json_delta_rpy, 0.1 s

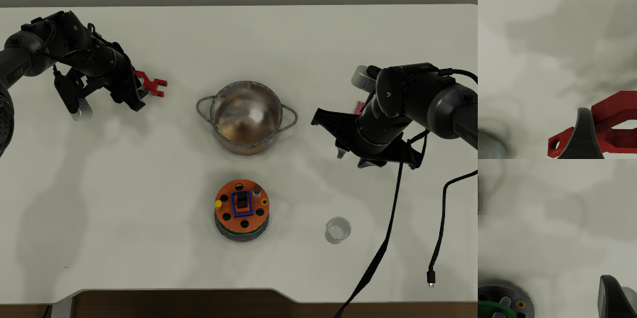R 321 -172 121, 0 12 -99, -38 -92 -11, 27. L 476 199 57, 20 -32 -93, 83 56 -1, 46. Camera 6 -3 885, 37 1 -93, 3 -100 0

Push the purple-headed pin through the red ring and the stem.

{"right": {"position": {"x": 6.2, "y": -7.9, "z": -3.6}, "rotation": {"roll": 0.1, "pitch": 1.0, "yaw": -8.5}, "grip": 0.28}, "left": {"grip": 0.40}}
